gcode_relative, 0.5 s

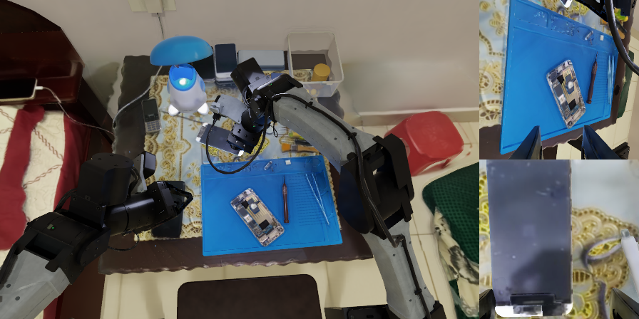R 462 -12 31, 17 31 -94, 90 -43 2, 78. L 256 119 147, 36 -58 -73, 12 -74 66, 29. Camera 74 15 731, 41 -3 -91, -6 -100 0

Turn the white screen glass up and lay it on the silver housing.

T1 G91 G1 X-0.7 Y0.4 Z-0.3 A-0.1 B0.1 C0.1 S78.1
T2 G91 G1 X0.0 Y0.2 Z-0.4 A0.0 B0.0 C0.0 S28.2
